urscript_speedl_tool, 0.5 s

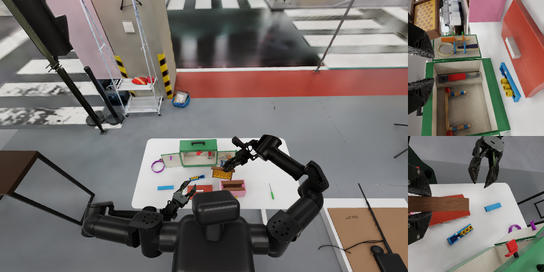R 102 1018 533, -71 68 -17, 14 37 92, 24. L -97 1079 466, 49 27 83, -84 -9 53, 32. Camera 1263, -2 79 62, 100 2 0

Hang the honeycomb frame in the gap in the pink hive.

speedl(in_tool([-0.050, -0.011, -0.015, -0.11, -0.03, -0.23]), a=5) # right
rq_move(255) # right
speedl(in_tool([0.076, 0.114, -0.039, 0.37, 0.21, 0.20]), a=5) # left
rq_move(160) # left
